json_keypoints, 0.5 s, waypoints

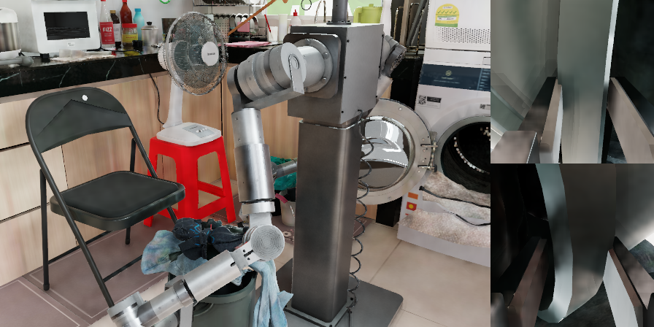R 155 240 340, -22 76 -61, 0 -63 -78, 24. L 110 532 346, 34 -88 -33, 14 -30 94, 21. Camera -548 1217 1064, 55 -76 -34, -81 -59 0
{"right": {"points": [180.8, 148.4, 413.1, 154.9, 253.5, 356.8, 154.8, 225.9, 322.5]}, "left": {"points": [69.4, 637.7, 386.4, 113.3, 526.1, 365.6, 107.6, 538.5, 327.1]}}

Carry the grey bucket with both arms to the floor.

{"right": {"points": [174.7, 147.8, 386.0, 147.4, 250.1, 326.6, 147.3, 226.3, 297.5]}, "left": {"points": [64.4, 635.5, 358.4, 108.1, 524.7, 335.5, 103.2, 535.2, 302.4]}}
